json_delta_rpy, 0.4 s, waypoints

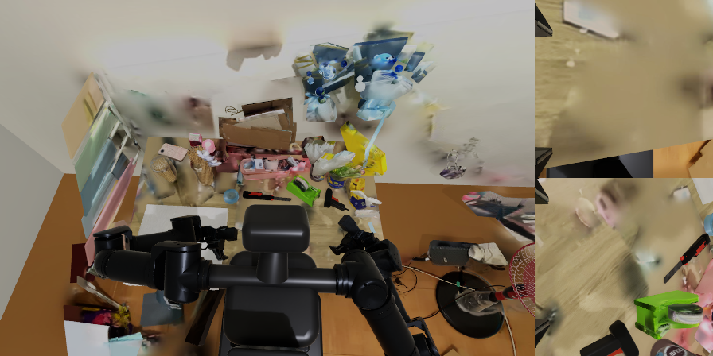R 245 -268 115, 37 44 -82, 76 -65 0, 107. L 222 202 23, 1 -43 -90, -100 0 -1, 106. Camera -130 -4 1318, 48 3 -88, 4 -100 -2

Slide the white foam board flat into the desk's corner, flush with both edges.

{"left": {"position": {"x": -1.9, "y": 49.7, "z": -1.6}, "rotation": {"roll": 0.5, "pitch": 0.4, "yaw": 0.6}, "grip": 1.00}}
